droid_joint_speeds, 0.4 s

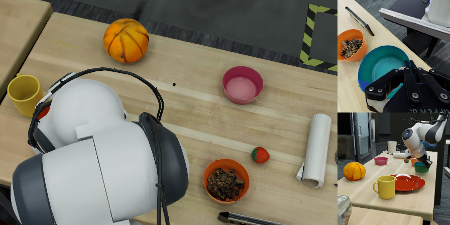R joints 2 7 14 -139 -24 104 2, 309 3 62, -50 -52 -69, -56 81 -20, 8. Camera -85 -57 1110, 51 0 -86, -1 -100 0

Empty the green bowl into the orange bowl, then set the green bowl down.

[0.00, 0.02, 0.00, -0.01, -0.02, 0.03, 0.02, 1.00]
